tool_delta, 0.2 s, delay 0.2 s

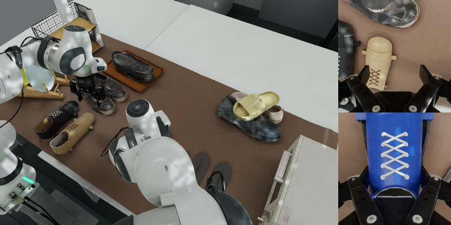R -68 893 494, 5 98 19, 98 -1 -21, 72. L -344 826 670, -7 98 -16, 96 2 -28, 87. Camera 965, 0 80 60, 100 -1 0

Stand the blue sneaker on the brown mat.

R487451505495501524460 L445480511501495521501
